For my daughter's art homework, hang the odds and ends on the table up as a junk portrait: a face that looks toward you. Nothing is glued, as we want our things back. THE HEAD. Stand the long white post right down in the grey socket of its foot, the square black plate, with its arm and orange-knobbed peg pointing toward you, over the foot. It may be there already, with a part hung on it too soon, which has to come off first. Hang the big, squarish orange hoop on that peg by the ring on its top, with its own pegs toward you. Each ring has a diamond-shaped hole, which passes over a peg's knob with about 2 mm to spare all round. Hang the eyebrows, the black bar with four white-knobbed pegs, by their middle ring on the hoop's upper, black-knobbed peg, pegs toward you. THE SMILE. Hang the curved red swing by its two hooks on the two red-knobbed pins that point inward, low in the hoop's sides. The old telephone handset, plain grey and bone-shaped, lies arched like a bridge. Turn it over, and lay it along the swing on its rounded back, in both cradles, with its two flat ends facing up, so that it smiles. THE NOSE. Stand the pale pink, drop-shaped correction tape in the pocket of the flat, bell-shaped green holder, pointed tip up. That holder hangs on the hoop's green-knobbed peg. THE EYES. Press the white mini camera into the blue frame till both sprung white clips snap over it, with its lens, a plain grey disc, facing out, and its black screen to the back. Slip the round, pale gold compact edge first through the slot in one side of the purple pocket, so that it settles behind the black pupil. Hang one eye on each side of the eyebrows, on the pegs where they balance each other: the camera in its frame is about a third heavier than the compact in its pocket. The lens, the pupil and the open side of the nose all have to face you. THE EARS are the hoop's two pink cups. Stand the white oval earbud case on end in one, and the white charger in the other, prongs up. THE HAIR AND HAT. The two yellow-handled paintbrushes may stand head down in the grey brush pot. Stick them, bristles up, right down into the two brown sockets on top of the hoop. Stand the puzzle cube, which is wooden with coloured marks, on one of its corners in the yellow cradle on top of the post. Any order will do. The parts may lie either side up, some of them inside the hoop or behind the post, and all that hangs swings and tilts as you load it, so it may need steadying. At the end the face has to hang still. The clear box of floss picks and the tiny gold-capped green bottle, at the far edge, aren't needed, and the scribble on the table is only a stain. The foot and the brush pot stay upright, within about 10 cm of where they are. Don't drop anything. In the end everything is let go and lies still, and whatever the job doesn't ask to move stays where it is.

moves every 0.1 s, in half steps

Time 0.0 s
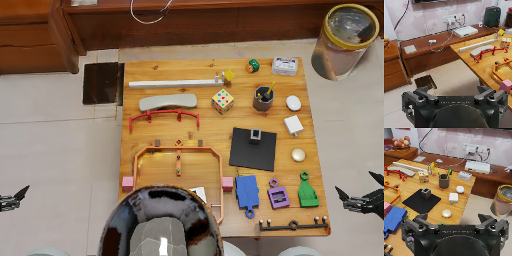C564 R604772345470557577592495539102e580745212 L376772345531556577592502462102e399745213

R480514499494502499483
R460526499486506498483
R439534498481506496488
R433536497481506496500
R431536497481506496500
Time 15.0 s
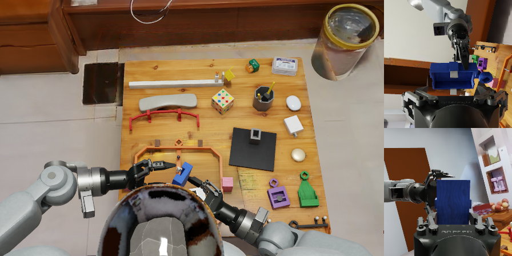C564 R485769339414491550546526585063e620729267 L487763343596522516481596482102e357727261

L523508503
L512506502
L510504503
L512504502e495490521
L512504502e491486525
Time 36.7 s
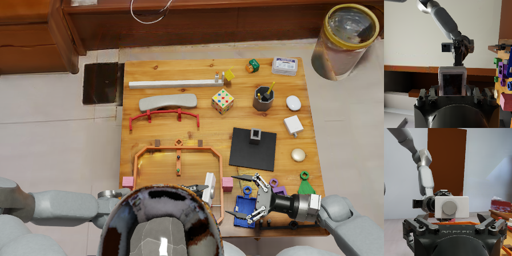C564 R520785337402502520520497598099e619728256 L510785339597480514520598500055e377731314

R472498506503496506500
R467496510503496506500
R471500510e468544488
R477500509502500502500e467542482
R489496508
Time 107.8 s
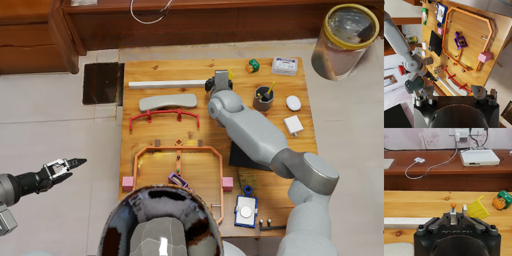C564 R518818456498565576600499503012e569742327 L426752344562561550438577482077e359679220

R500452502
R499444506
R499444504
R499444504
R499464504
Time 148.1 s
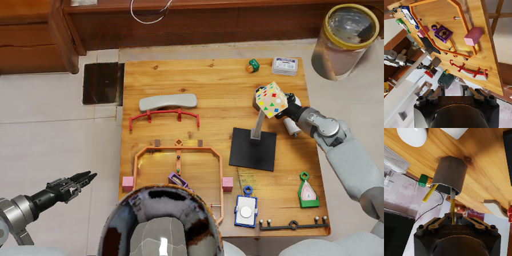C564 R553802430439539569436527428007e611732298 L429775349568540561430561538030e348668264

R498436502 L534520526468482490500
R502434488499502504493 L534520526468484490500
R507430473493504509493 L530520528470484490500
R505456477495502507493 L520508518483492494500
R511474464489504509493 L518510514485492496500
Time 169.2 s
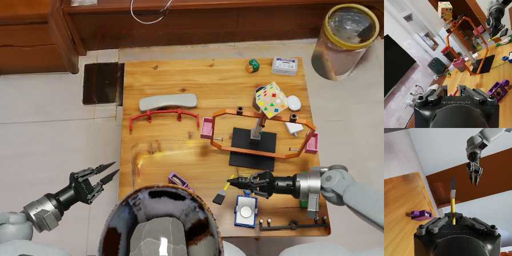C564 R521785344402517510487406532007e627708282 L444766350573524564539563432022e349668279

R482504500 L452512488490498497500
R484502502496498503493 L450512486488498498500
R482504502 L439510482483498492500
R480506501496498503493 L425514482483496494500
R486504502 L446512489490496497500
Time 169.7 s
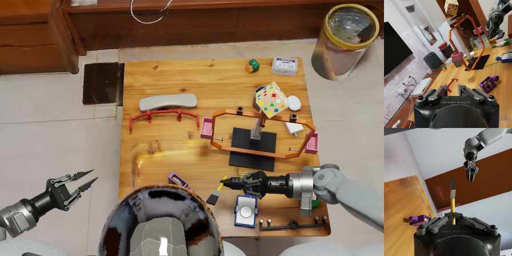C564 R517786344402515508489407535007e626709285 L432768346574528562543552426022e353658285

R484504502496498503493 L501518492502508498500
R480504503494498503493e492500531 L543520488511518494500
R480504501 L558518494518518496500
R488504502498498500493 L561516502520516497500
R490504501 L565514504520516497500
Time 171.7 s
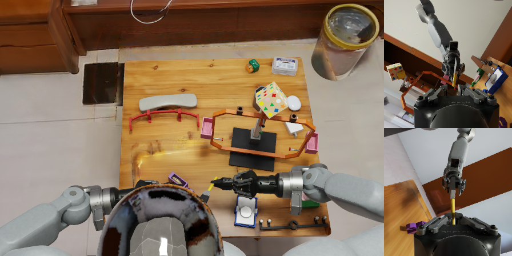C564 R510787344401512506491409540007e622706299 L492784340599498515509588453022e364737268

L531506502508508499500e510510545
L523510503506506501500
L521506503506506499500
Re494488517 L518504502504504497500
Re493486521 L512502502504502499500e500494534
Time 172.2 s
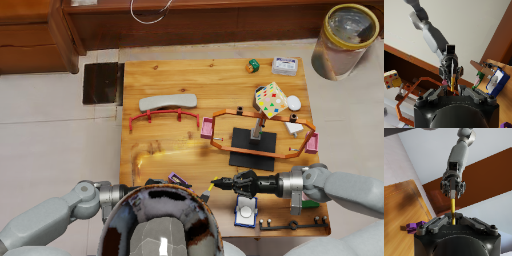C564 R510787344401512506491409540007e621704302 L497785340599497510507590457022e366740275

L512502500502504500500e495486539
L508504501504504501500
L510504503
Re494488519 L512502502502502500500
Re491486523 L508500503e498488533
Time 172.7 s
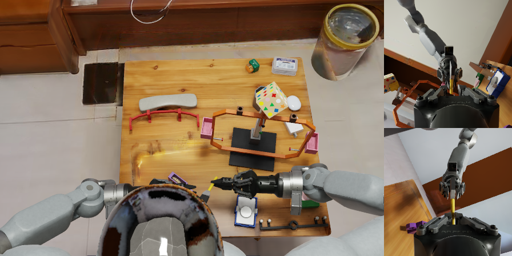C564 R510787344401512506491409540007e620702305 L500785339600497507506591459022e366739280

Le496486531
L498504500
hold
L499500504
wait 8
L518500502504500497500
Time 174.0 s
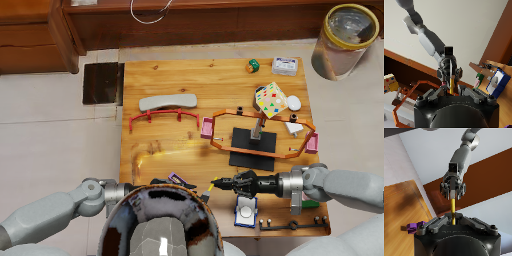C564 R510787344401512505491409540007e620701306 L500786340600497507506591459022e366737283

L533500504506498497500
L536498501
L528500498e509500525
L524498497e506496529
L520496499
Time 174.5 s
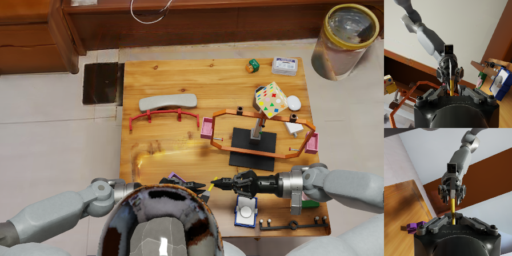C564 R510787344401512505491409540007e620701306 L507786341600496508507592461022e369739288

L518496498
L516498498
L514498498e503494524
L514498498e504492528
L514500498
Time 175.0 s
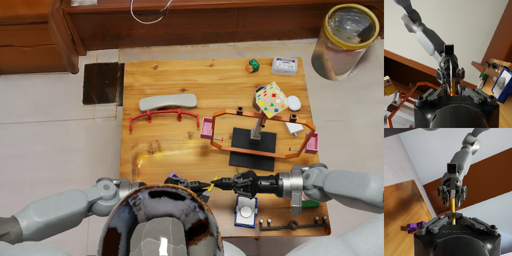C564 R510787344401512505491409540007e620701306 L510786341600496508507592461022e370739291

L510500499
L506498497
hold
hold
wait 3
L504500499502500500477
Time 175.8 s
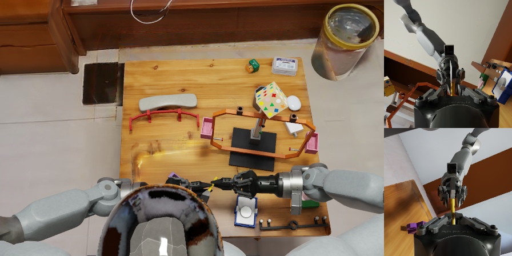C564 R510787344401512505491409540007e620701306 L511786341600495508507592461022e370739291

L506500499502500500477
L506498499500500498487
L504498499500500498493
L504498497500500500493e501496508
L502498498500500500493e499496508
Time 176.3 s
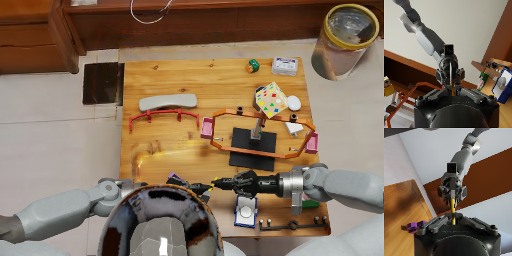C564 R510787344401512505491409540007e620701306 L512786341600496508507592462007e370739292

L502496498
L502496498
L502496498
L502496498
L502496498
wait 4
R502498500500498500514
R504498499500498500513
R502500502500500500510
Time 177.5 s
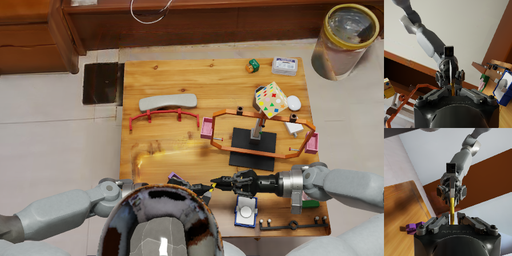C564 R510786344401512504491409540018e620701306 L512785340600495508508592462007e370739292

R504504499 L497506504
R504504499e497494506 L497506504
R504504499e497494506 L499504504
R502504500
R502504500 L498502502
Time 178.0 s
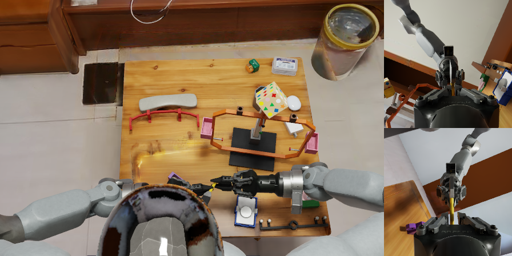C564 R510786344401512505491409540019e619700307 L512785340600495508508592462007e370739293

R502504500 L498502502
R504504499 L498502502
R504504499 L498504502
R502504500 L498504502
R502504500 L498502502
R504504499 L498502502
R504504499 L498504502
R522502499 L498504502
R542498499 L498502502
R565500504499504496500 L498502502
R573498507499504496500 L498504502e500490516
R572500525497514492500e517468476 L497490510495500505493e493478521
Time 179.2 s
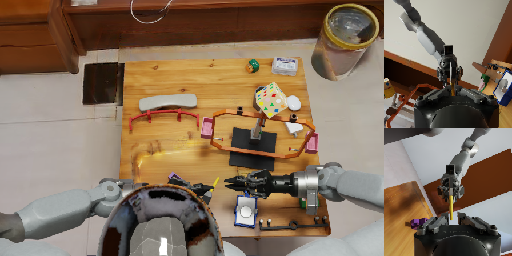C564 R521785345401513507491409541019e622697302 L512785340600496508507592461007e370738294

R568504546494522487500e516462472 L496478519491500507493
R560502541494520485500 L498468518491500507493
R559496537494520489500 L505460524485500508493
R563494534492522489500 L509450535481500511493
R567496536490524487500 L511444539483500512493
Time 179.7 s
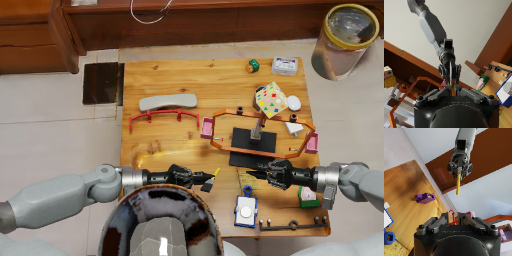C564 R537785356406525525490413549019e627690292 L513777347600506508499585448007e367731299

R569492531489522489500 L513444541481498511493
R570490527489522491500 L515446540479498511493
R570492527489522491500 L515448540479498511493
R569490521487522492500 L516448544479496511493
R571486519487522492500 L518450542479496511493
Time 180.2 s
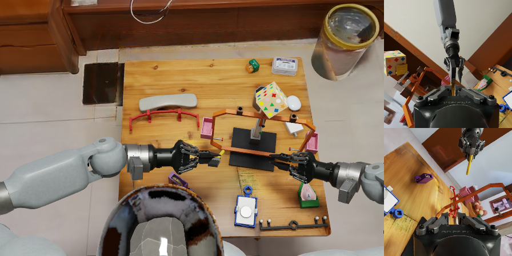C564 R552783362414535538493420560019e630684280 L517766356598517508493573432007e367724306

R571486515487520494500 L519448540481498509493
R570484511485520496500e505498429 L517450538479498511493
R572480509483520496500e502532405 L515452538477496511493
R564478510488520498500 L513452535481496511493e518496528
R567476505486522500500 L512454531479498511493e520496530
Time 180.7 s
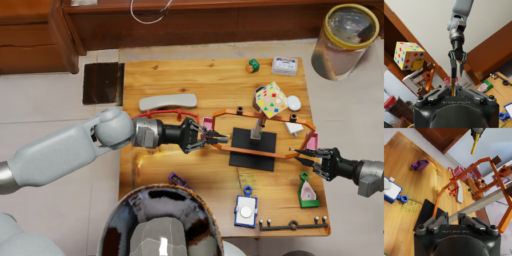C564 R572779364425547547502432573019e631689258 L521753365595529505487554417007e371720315

R568476499482522500500e484558411 L510450533477496511493
R563474504488520500500e485544433 L506458533481496511493
R558472498486520502500 L508458529479496509493
R563472486478522503500 L508460529475496511493
R554478485482518500500 L505462526483496508493
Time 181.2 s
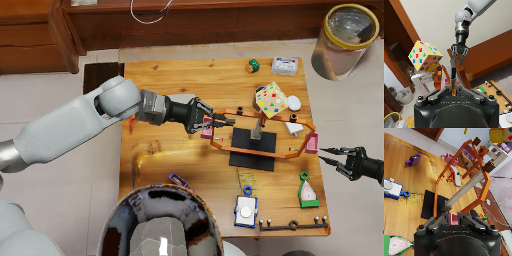C564 R587773363434555551517445582019e627698243 L524742371592539500485534407007e377716325

R550474483484518502500 L508468529483496508493
R551468475479520507500 L510472529477496511493
R544472478483516506500 L510472529483496508493e532494530
R539468477483514506500 L510482531485498506493e534496528
R540462469479516511500 L514488532481498507493
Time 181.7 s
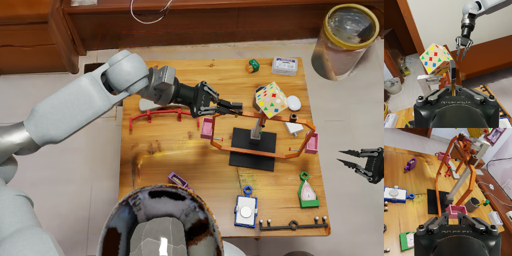C564 R596766358437560550530460587019e625700236 L527737375589545494484518403007e384713332

R541462472483516510500 L515488534485496508493
R531468476487512508500e496490482 L510494527489498506493
R521470479489508506500e498484486 L506498517490500503493
R518478480491506505500 L502500516492498503493
R516482484493506505500 L504500514494498503493e506480511
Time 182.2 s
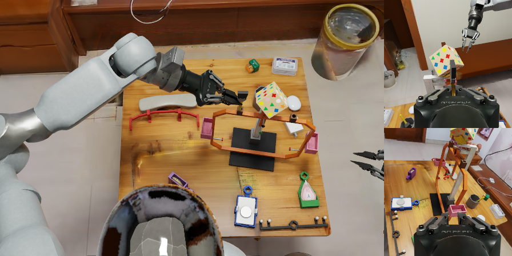C564 R602756352437561548540473587019e623698232 L530734381587548490485507401007e391710338

R514488486492506503500 L503500510e503476510
R513490490494504503500 L501500510
R509492491e501484496 L501500508496498503493
R511496491496504503500e501480494 L503500506
R509496491496504503500 L503500506
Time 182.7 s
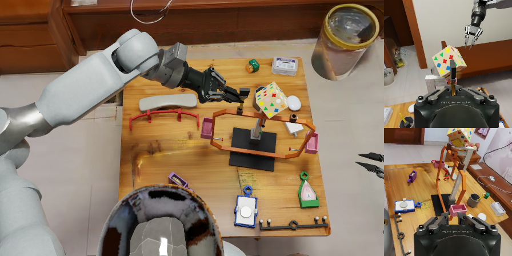C564 R603752351437561547543477587019e623696231 L530734382586549490485505401007e392707339

R509496491496502503500 L501500506
R509496491496502503500 L501500506496500501493e501478506
R509498493 L501500504e499474506
R507500495e502486498 L497504506
R506504497e502486498 L497502504
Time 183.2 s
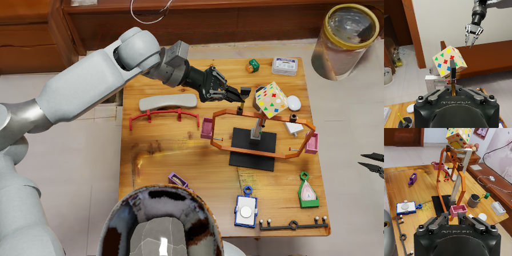C564 R604751350436561547544479587019e623695230 L531734382586549489485504401007e392704340

R506506497 L497500504
R504504497 L499500504
R504504497 L499500504
R504504497 L497500504
R504504497 L497500504
R504504497 L499500504
R504502497 L499500504
R504502499 L499500504
R504502499 L497500504
L497500504
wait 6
L500510502
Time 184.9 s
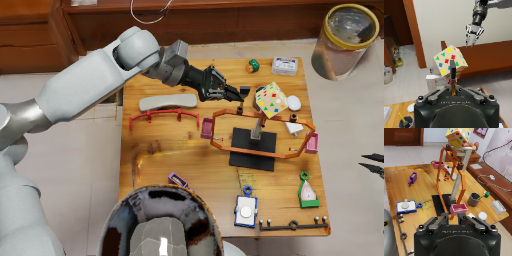C564 R605751349436561547545479587019e623695230 L531734383586549489485504401007e392704340

L499520504496500501493
L498518502
L502510500
L504512497
L504520497
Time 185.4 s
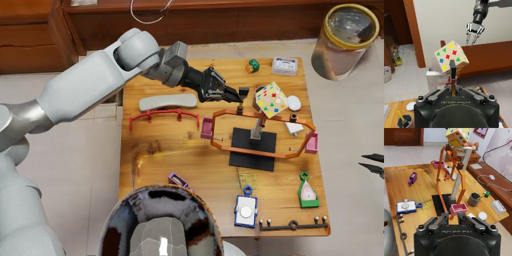C564 R605751349436561547545479587019e623695230 L530737384586549488485502401007e393704340

L500522500
L500512500
L500510500e498490502
L500512500e498490502
L498514502
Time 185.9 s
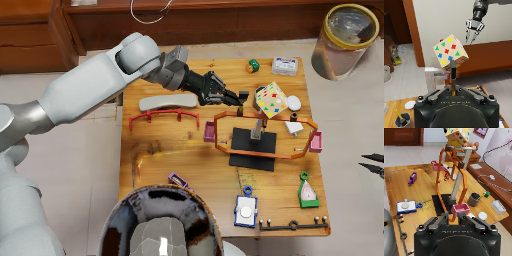C564 R605751349436561547545479587019e623695230 L531741383586549488485502401007e393704340

L498512502
L500514502
L500512502
L498506502
L500502500
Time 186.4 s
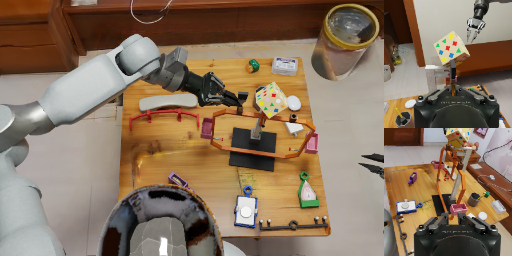C564 R605751349436561547545479587019e623695230 L530742384586549488485502401007e393705340

hold
hold
L498502500500500500517
L496500501500500500517
L496500501500500500514
hold
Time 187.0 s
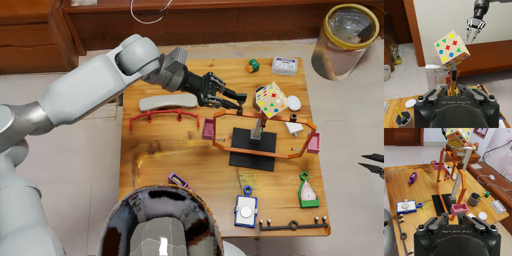C564 R605751349436561547545479587019e623695230 L530743384586549488485502401023e392705340

hold
hold
hold
hold
R494506513503494496511 L484490502
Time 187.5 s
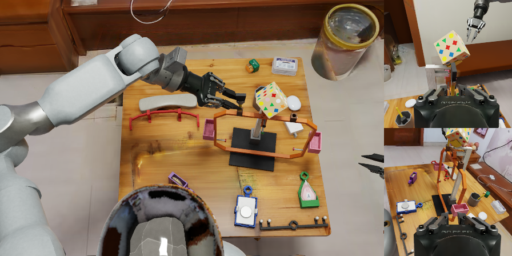C564 R605752350436561547544479587020e624694232 L529743384586549488485501401023e391705339

R489514526507488491511 L468480504
R479518543510478485507 L448476505504498499500
R477522553514474482500 L439478498506496499500
R476518551514476484500 L437496484506492499500
R483518541510480487500e517476554 L442510471508490499500
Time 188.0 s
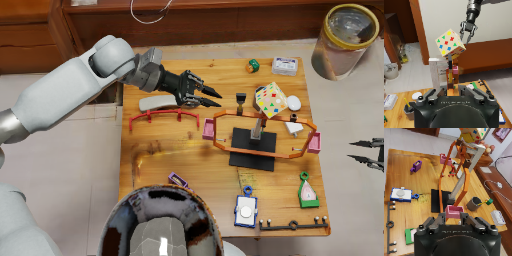C564 R600757360437565541523465591029e628691243 L515740384587550494491505401023e380703332

R485516540510480487500e513478553 L443520463510492499500
R489514524505488491500 L466510472506496499500
R489512526505490491500 L464510474506494497500e462514455
R488516532509484489500 L452514474510490497500e449516436
R479514539511480489500 L438522470508490499500
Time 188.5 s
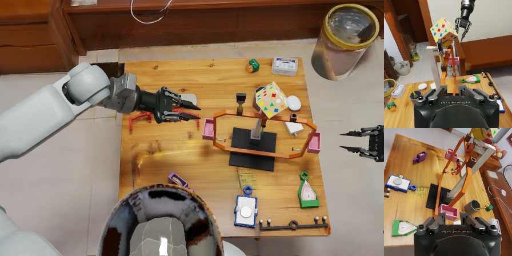C564 R597761368438569537505457590029e630688254 L501745377587549505499513401023e366705317

R489512526505488491500 L466508474506496499500
R489512526505488491500 L465510478506494499500
R486516532509484489500 L450514474508490497500
R481516539510482487500 L436524470508488499500
R487512526507488491500 L465512476506494499500
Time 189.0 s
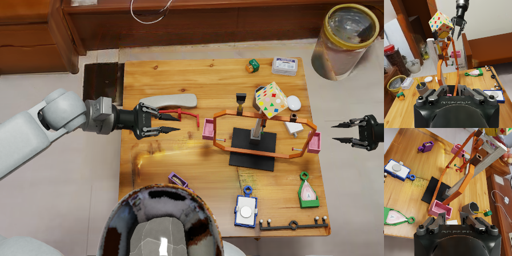C564 R594765375440573534489451586029e631686264 L488749372587547515507519402023e355702300

R487510524507488493500 L467512476506494499500
R488516532509484489500 L450518472508490499500
R481518539508480487500 L437526468508488499500e469476415
R485510526505488493500 L464516474506494499500e483488446
R489512524507488493500 L463512479506494499500
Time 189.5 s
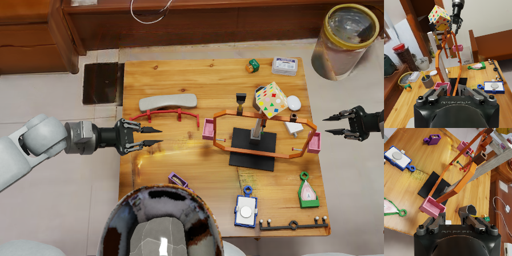C564 R590768382442575531475447581029e631685273 L477753366586546524514525404023e350698286

R490518532509484489500 L449512478508490497500
R479516539508482487500 L438524472508488499500
R485510526507488491500e496508529 L463518477504494499500
R485510526507486493500e495512527 L463516477504494499500
R486518534509482489500 L449518476508490499500
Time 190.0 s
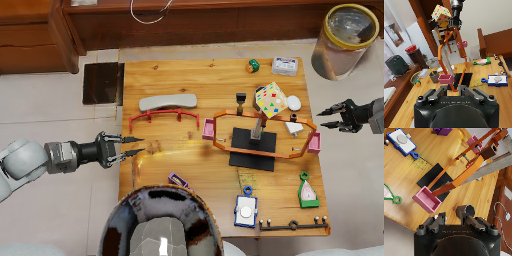C564 R588773389446579529457445571029e629686282 L463757361584541535522533408023e347687271

R479516543510480487500 L438528470506488499500
R477516543512480486500 L440524470506488497500
R478518545512478486500 L438524470508488499500
R481516539509482489500 L448522474506490499500
R480518545510480487500 L450522474504490499500
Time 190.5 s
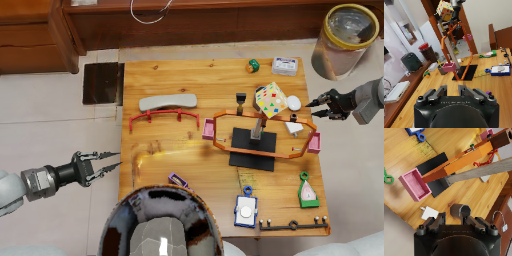C564 R584778400452583527437446556029e626686295 L449762354581537546531539413023e347675261

R478522551514474482500 L442522475508490499500
R479512537509482489500 L456520484504492499500
R485512540510480487500 L457520483502492500500e504476499
R485522552514474482500 L451516480508490499500e504472499
R471524558516470480500 L443522479506490501500
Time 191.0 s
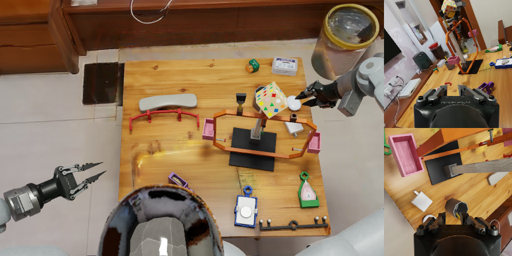C564 R579784410458586527422450537029e619679309 L438765349578533554538544418023e348669258

R474524562516470480500 L449522480504490499500
R474528560516472480500 L456518486504492499500
R472528560516472480500 L464518485504492499500
R481514537509484489500 L477510493
R484512532507486491500 L485508494
